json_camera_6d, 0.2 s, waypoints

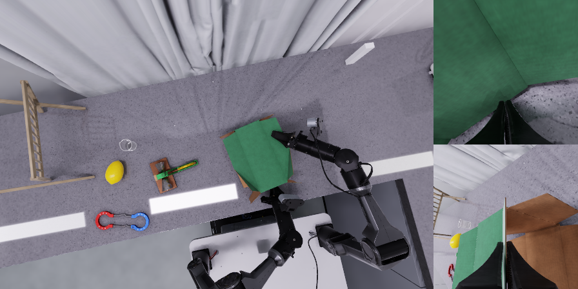R 207 -37 701, -82 -35 46, 54 -17 82, 3. L 234 166 835, -11 -75 65, 94 13 32, 0. Camera 867, 0 -8 -100
{"right": {"position": [0.207, -0.037, 0.701], "rotation": [0.209, -0.920, -0.330, 0.538, -0.174, 0.825], "gripper": 0.003}, "left": {"position": [0.234, 0.166, 0.835], "rotation": [0.328, -0.643, -0.692, 0.938, 0.134, 0.320], "gripper": 0.000}}

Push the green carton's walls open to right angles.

{"right": {"position": [0.206, -0.036, 0.707], "rotation": [0.203, -0.928, -0.314, 0.539, -0.162, 0.827], "gripper": 0.000}, "left": {"position": [0.236, 0.166, 0.834], "rotation": [0.327, -0.641, -0.695, 0.939, 0.133, 0.319], "gripper": 0.000}}
